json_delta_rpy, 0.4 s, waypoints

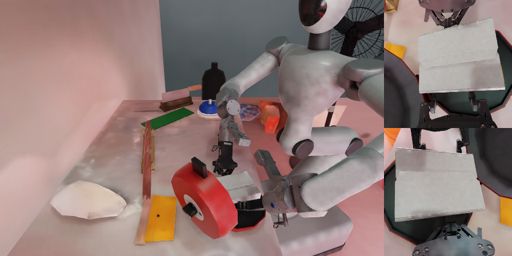R 474 199 76, 27 60 -75, 95 -7 29, 0. L 476 329 75, 23 -62 -75, -95 3 -31, 57. Camera 762 745 646, -25 -82 -51, -95 30 -1

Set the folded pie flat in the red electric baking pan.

{"right": {"position": {"x": -4.4, "y": 13.0, "z": 7.0}, "rotation": {"roll": 0.9, "pitch": -1.2, "yaw": 1.0}}, "left": {"position": {"x": -2.1, "y": -10.4, "z": -0.9}, "rotation": {"roll": -1.1, "pitch": 0.0, "yaw": -1.7}, "grip": 0.80}}
